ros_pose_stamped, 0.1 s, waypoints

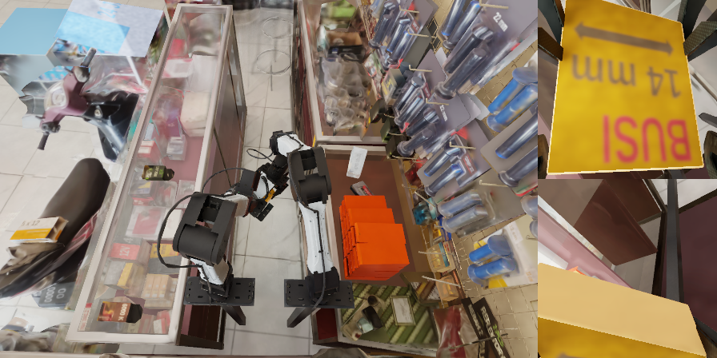R 371 23 144, -28 38 -88, -58 -80 -16, 77. L 315 59 166, 47 -15 -87, -59 -79 -18, 98. Camera -154 13 1119, 51 0 -86, 2 -100 2
right_pose: {position: {x: 0.3710, y: 0.0227, z: 0.1439}, orientation: {x: -0.928, y: 0.280, z: 0.196, w: 0.147}}
right_gripper: {position: 0.0768}
left_pose: {position: {x: 0.3147, y: 0.0586, z: 0.1663}, orientation: {x: -0.911, y: 0.326, z: -0.254, w: 0.008}}
left_gripper: {position: 0.0976}

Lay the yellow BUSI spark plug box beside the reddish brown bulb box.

right_pose: {position: {x: 0.3708, y: 0.0222, z: 0.1432}, orientation: {x: -0.929, y: 0.277, z: 0.197, w: 0.144}}
right_gripper: {position: 0.0559}
left_pose: {position: {x: 0.3259, y: 0.0551, z: 0.1646}, orientation: {x: -0.909, y: 0.327, z: -0.258, w: 0.008}}
left_gripper: {position: 0.0978}
